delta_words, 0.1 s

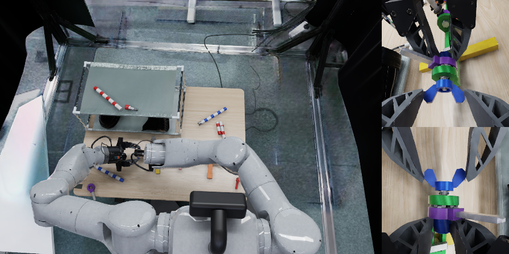R -185 1247 383, -26 92 29, 8 -28 96, 21. L -248 1245 386, 72 65 24, -7 42 -91, 47. Camera 1304, 0 92 38, 100 0 0

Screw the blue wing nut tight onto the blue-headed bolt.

R right 0 tipaway 0 close 12 L right 2 near 3 tipaway 9 tipright 1 close 12
